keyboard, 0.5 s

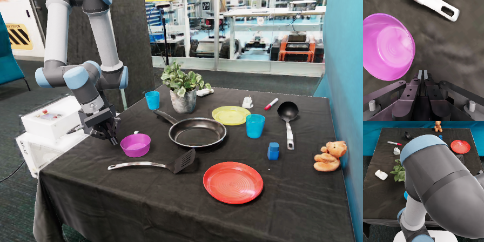R -302 501 810, 23 97 10, -88 25 -40, 1. Camera 552, -3 47 88, 100 7 0

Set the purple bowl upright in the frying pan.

> d19 r20 s27 z33
